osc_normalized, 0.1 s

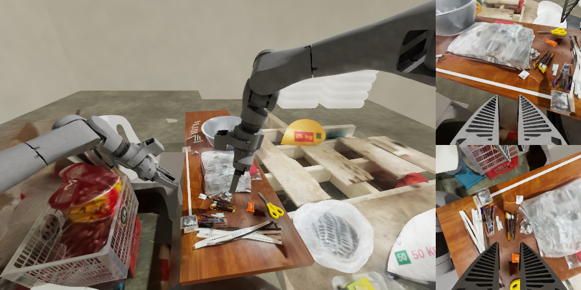R 490 -37 140, 4 14 -99, 97 -26 0, 41. L 564 203 85, 24 -52 -82, -91 -42 0, 39. Base. Camera 37 24 601, 84 -1 -54, -1 -100 0

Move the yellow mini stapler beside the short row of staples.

done
